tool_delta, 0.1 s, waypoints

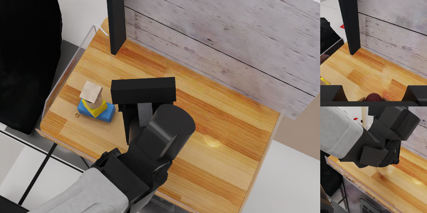R -18 738 266, -2 51 86, 100 -3 4, 28. Camera 791, 0 94 35, 100 0 0

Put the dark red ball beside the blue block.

R469485510506496503483
